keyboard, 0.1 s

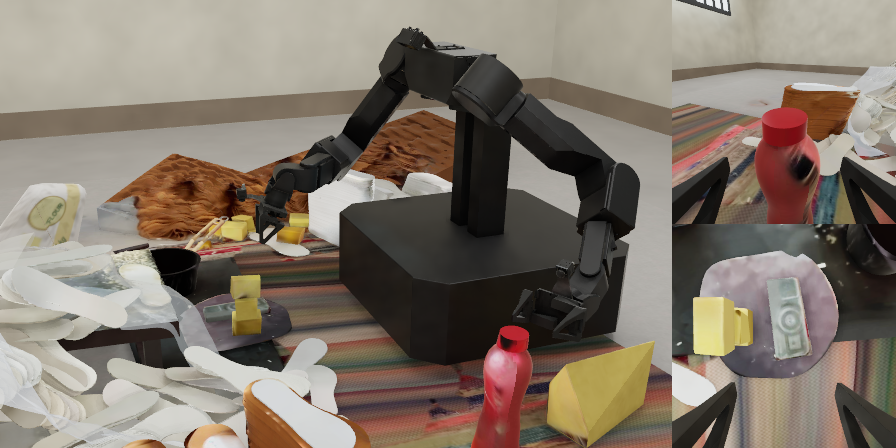R -197 726 1905, -38 92 -9, -20 1 98, 76. L 381 682 1310, -70 -3 -71, -71 -1 70, 86. Camera 962, 0 34 94, 100 0 0

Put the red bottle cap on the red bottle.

esc
